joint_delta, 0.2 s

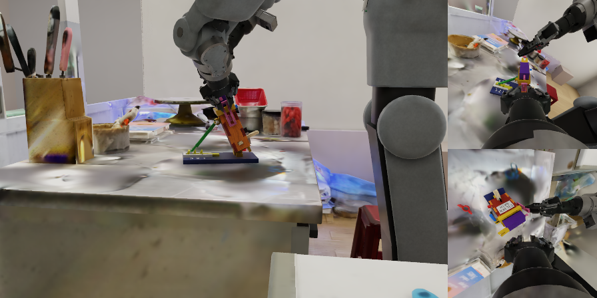R joints -132 -56 86 115 -10 -7 -34, 499 -2 226, 45 42 -79, 7 86 50, 29. L joints 147 37 -73 -94 -92 6 41, 434 54 152, 0 -84 -54, -86 -27 43, 19. Camera 256 1110 236, 17 -97 -18, -99 -17 0

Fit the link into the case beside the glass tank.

R500500500500500500500501 L500504497501497500497481
